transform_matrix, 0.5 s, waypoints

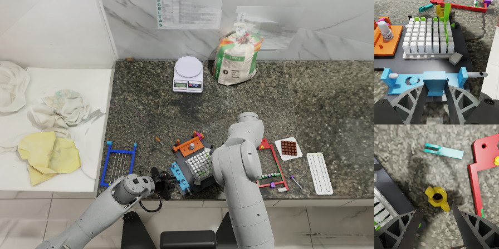R 475 -233 69, 0 0 -100, -7 -100 0, 44. L 372 28 52, 34 -67 -66, -89 -46 1, 24. Camera 8 12 1236, 47 -2 -88, -2 -100 2
right matrix: 0.998 -0.069 -0.005 0.475 -0.069 -0.998 0.002 -0.233 -0.005 -0.002 -1.000 0.069; gripper: 0.044
left matrix: 0.314 -0.887 0.338 0.372 -0.586 -0.461 -0.667 0.028 0.747 0.012 -0.664 0.052; gripper: 0.024

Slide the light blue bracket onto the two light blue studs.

right matrix: 0.998 -0.069 -0.005 0.475 -0.069 -0.998 0.002 -0.233 -0.005 -0.001 -1.000 0.068; gripper: 0.045
left matrix: 0.312 -0.881 0.356 0.379 -0.588 -0.473 -0.656 0.033 0.746 -0.004 -0.666 0.051; gripper: 0.012
